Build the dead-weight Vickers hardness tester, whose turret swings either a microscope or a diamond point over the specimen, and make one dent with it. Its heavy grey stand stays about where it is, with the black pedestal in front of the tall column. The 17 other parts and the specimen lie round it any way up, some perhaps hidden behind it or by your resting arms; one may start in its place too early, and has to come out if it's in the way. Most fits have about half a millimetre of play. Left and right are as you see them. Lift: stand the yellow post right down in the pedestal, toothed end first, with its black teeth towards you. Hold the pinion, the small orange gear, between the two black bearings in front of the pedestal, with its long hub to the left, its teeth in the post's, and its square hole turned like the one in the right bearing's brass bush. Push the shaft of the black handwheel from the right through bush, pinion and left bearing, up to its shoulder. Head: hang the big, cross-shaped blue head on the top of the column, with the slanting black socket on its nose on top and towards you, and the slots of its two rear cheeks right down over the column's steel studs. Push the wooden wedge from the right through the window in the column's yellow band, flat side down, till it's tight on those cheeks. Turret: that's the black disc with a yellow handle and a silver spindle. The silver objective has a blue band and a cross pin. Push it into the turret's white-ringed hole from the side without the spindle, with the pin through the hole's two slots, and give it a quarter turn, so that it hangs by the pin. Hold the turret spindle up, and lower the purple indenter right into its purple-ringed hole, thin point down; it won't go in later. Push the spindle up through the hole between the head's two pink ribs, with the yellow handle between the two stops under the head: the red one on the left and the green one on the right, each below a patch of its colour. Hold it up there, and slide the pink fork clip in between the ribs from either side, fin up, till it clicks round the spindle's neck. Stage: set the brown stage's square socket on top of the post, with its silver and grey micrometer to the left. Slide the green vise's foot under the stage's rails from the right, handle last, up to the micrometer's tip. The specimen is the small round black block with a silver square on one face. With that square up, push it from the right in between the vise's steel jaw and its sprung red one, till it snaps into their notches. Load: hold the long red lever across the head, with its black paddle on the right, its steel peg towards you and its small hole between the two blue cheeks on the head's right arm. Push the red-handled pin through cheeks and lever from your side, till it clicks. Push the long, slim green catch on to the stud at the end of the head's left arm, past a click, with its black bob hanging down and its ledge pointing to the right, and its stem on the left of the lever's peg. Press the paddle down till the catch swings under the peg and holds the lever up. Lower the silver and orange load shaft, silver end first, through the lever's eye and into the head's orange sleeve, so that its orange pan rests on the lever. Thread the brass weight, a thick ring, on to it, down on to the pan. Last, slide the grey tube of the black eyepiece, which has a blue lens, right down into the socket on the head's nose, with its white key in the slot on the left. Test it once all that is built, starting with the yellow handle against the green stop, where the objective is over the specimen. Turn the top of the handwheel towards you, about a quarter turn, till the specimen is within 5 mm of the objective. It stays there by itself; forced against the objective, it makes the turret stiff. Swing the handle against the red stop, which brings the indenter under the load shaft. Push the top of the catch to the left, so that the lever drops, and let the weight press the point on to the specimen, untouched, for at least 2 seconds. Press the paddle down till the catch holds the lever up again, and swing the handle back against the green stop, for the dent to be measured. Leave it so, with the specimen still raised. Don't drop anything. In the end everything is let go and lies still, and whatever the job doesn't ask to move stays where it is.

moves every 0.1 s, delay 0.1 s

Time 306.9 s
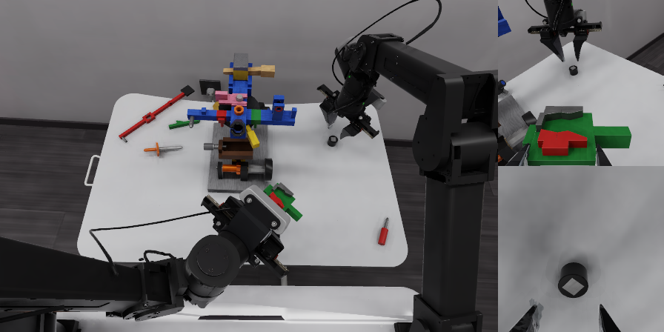C562 R556665363499600498560499420037 L512630302560529574574515434044

R501498500 L506489495506505497490
L506489494506505497490
L505491495505505497490
L505494496503504498490
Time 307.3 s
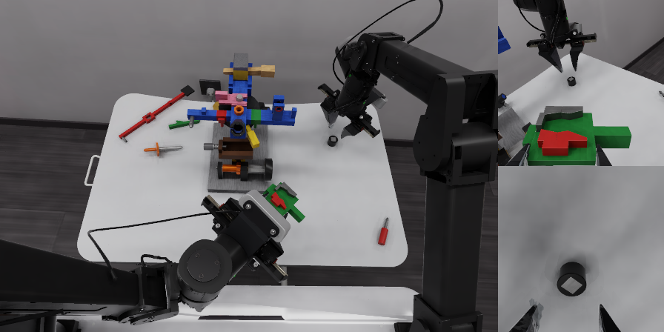C562 R556665363499600498560499420037 L513627301564522574572518433044

L505496497502503498490
L504497498501503498490
L504497498501503498490
L504498498501503498490
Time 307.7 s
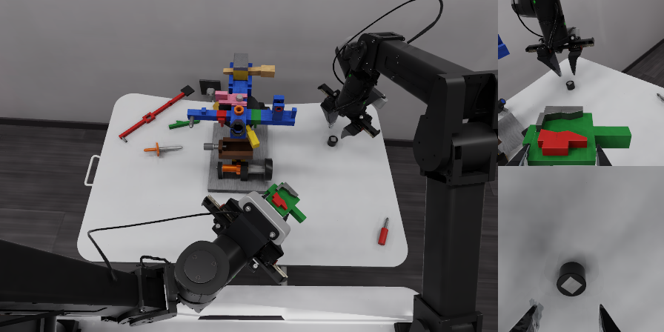C562 R556665363499600498560499420037 L513626301565521573571519432044

L504497499
L503498499
hold
hold
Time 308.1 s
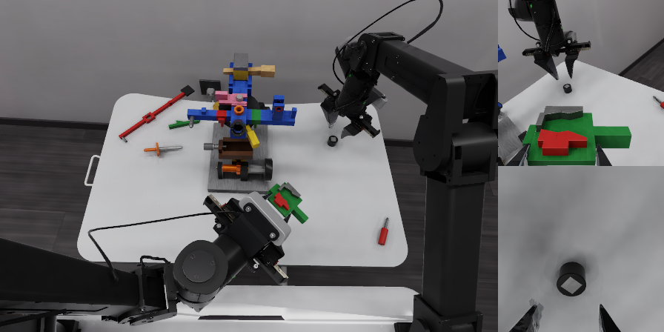C562 R556665363499600498560499420037 L514626300566520572570518431044

hold
hold
hold
R500511500
R500522500
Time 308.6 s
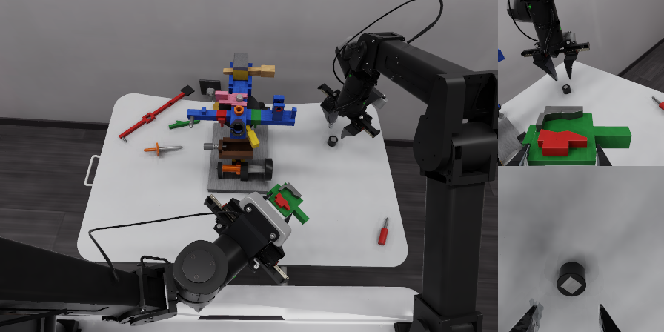C562 R556665363499600498560499420037 L514626300567520572570518431044

R500525500
R500523500
R500514501
R500509501
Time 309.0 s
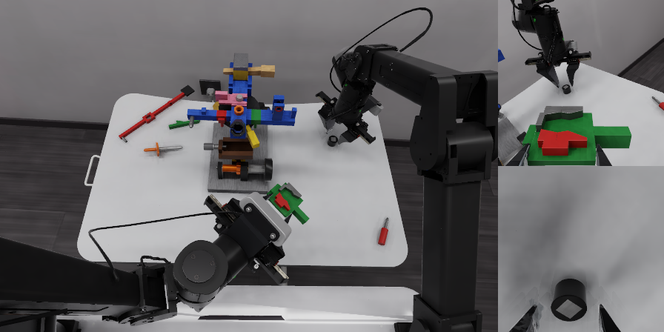C562 R556671363499600498560499420037 L514626300567520572570518431044

R500506499
R500505499
R500504499
R500504499
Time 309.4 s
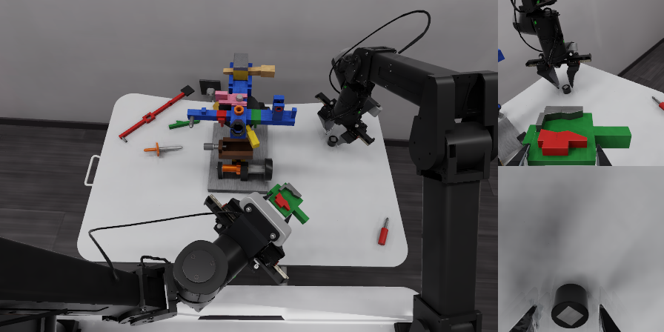C562 R556672363499600499560499420037 L514626300567520572570518430044

R500504499
R500503499499500500462
R500502499499500500462
R500501500499500500476
R500501500500500500478
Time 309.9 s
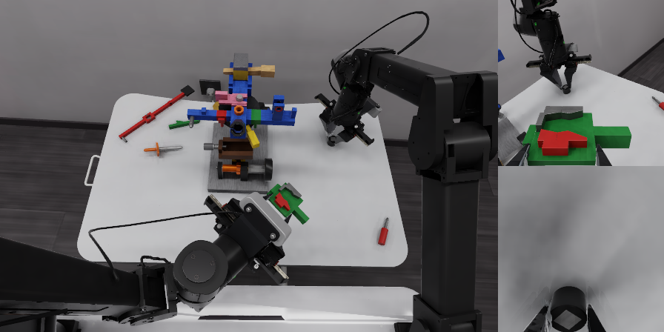C562 R556673363499600498560499420023 L514626300567520572570518430044

R500500500500500500478
R500501500500500500478
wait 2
R500489500
R500478500
R500469500
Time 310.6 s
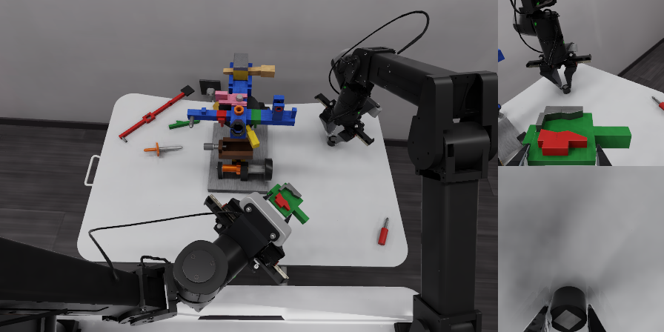C562 R556672363499600497560498420023 L514626300567520572570518430044

R500463501
R500475500
R500488498
R500495498
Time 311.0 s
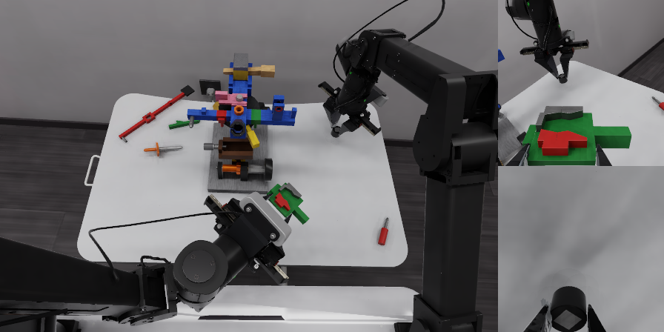C562 R556663363499600498560499420023 L514626300567520572570518430044

R500495499
R500495500
R500495500
R500496501
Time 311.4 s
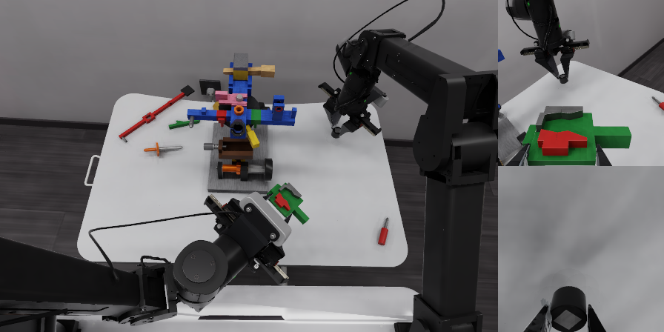C562 R556663363499600497560498420023 L514626300567520572570518430044

R500496501
R500498501
hold
hold
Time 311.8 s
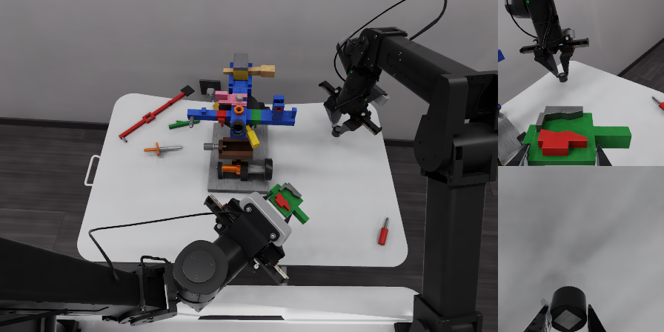C562 R556662363499600498560499420023 L514626300567520572570518430044

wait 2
R493484487500499501490
R486468475500498502490
R481458466500497504490
R480460463500497505490
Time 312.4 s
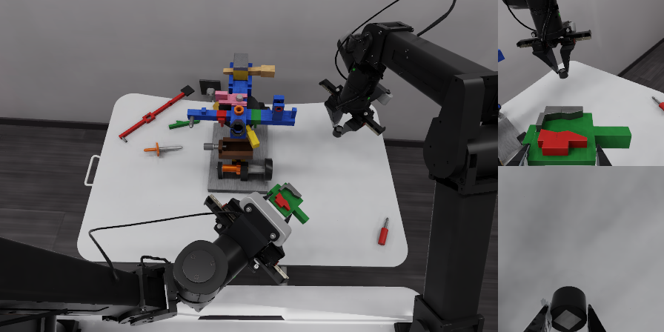C562 R554654358499600498561500421023 L514626300567520572570518430044

R482465459498498505490
R482467458499498504490
R481470456499497505490
R481472454499497505490
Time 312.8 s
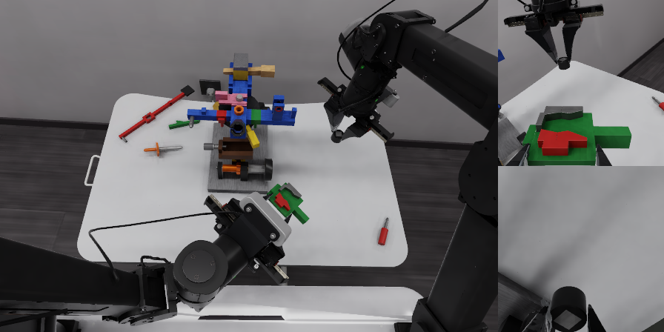C562 R546638341493600499564503423023 L514626300567520572570518430044

R483477459499497505490
R484482463499498505490
R485486468499498504490
R484486468499498505490
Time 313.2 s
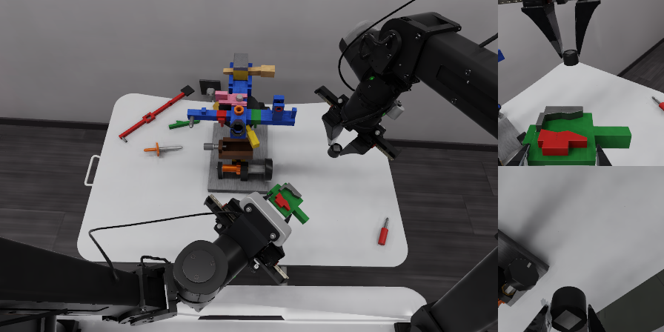C562 R541629327488599499566507425023 L514626300567520572570518430044

R483486467499498505490
R483487468499499505490
R482488469499498505490
R480488469499498506490
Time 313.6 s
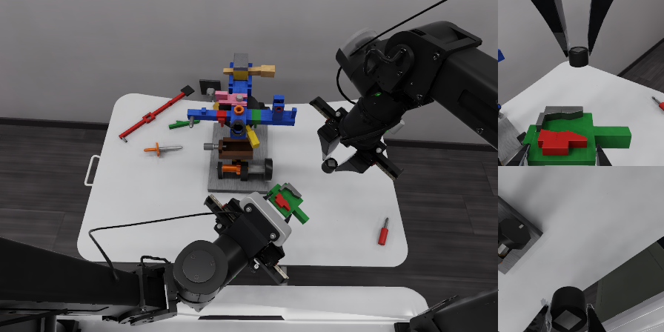C562 R535623315482598499568512427023 L514626300567520572570518430044

R481488471499498506490
R481490474499499506490
R482493478499499505490
R483495481499499504490
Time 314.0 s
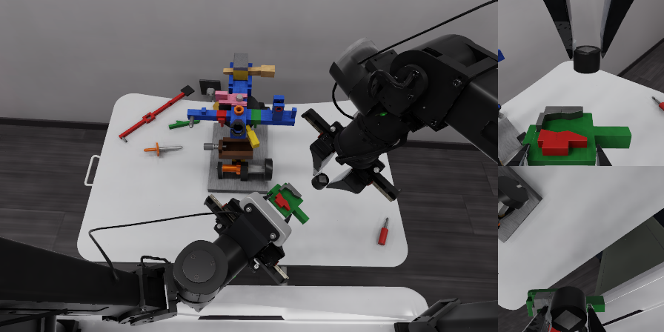C562 R529618305476597500569517429023 L514626300567520572570518430044

R489498488
R490503492499500502490
R490507494499499502490
R489507495
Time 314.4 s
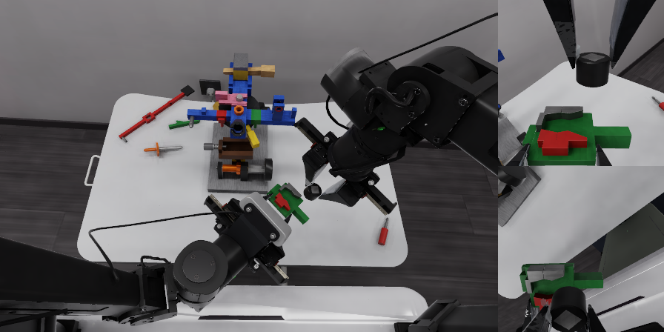C562 R526618301474597499569518430023 L514626300567520572570518430044

R490506496500499503490
R492505497
R493506499
R494508500
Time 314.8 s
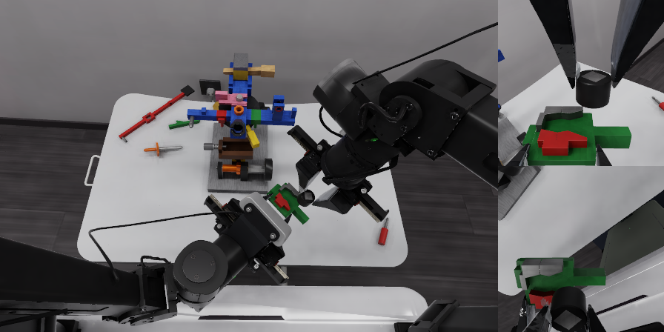C562 R523619300473596499569519430023 L514626300567520572570518430044

R494509500
R495507501
R496505501
R497504500
